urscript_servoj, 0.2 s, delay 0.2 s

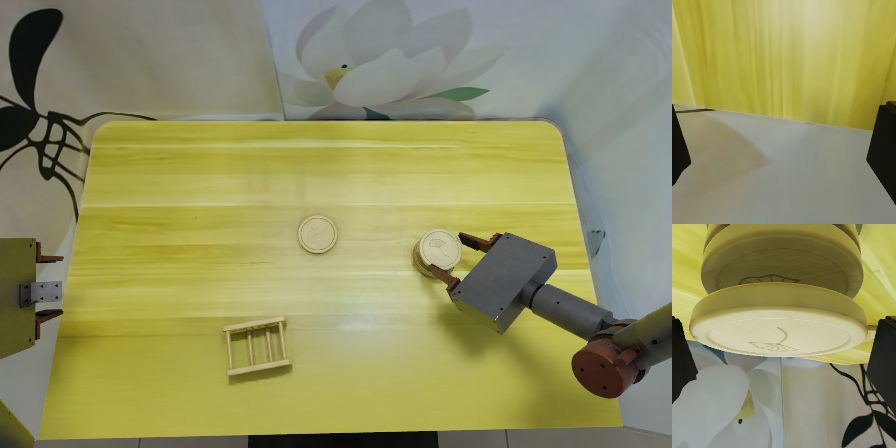R joints 0 95 -68 -104 -8 58 -29, 444 -175 76, 55 54 -64, -70 71 0, 72. L joints 62 98 -94 -120 15 130 90, 385 455 146, 29 1 -96, -96 -1 -29, 72. Camera 273 50 771, 31 -3 -95, -1 -100 3
servoj([-0.0066, 1.6605, -1.1872, -1.8155, -0.1320, 1.0168, -0.5138]) # right
rq_move(0) # right
servoj([1.0751, 1.7163, -1.6480, -2.0858, 0.2548, 2.2645, 1.5645]) # left
rq_move(0) # left

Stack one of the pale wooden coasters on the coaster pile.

servoj([-0.0431, 1.6379, -1.1677, -1.7817, -0.1426, 1.0004, -0.5462]) # right
